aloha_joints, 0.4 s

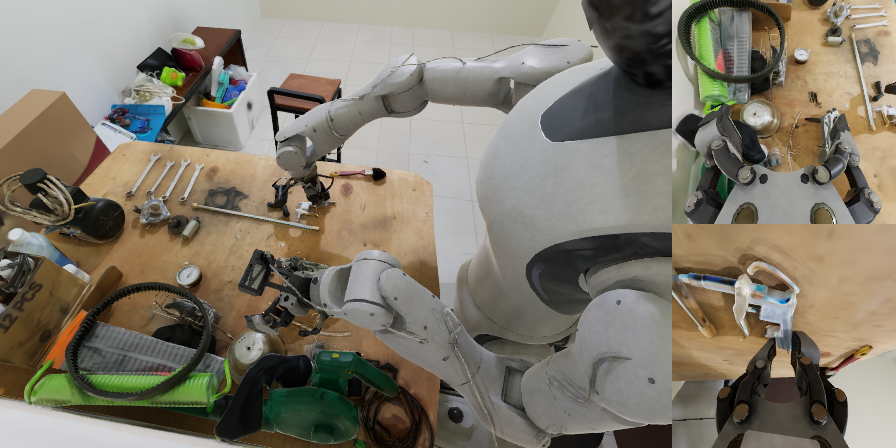R joints -10 -63 -12 -47 4 12 80, 445 -269 17, -27 -5 -96, 20 -98 0, 20. L joints 81 -89 -72 -123 95 12 -67, 479 137 228, 83 -8 -56, -9 -100 1, 120. Camera 304 355 812, 9 -57 -82, -99 -15 0
[1.411, -1.559, -1.257, -2.140, 1.655, 0.202, -1.162, 0.99, -0.170, -1.108, -0.209, -0.827, 0.078, 0.212, 1.392, 0.16]

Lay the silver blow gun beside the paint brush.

[1.411, -1.559, -1.257, -2.140, 1.655, 0.202, -1.162, 1.00, -0.155, -1.087, -0.208, -0.868, 0.077, 0.230, 1.402, 0.00]
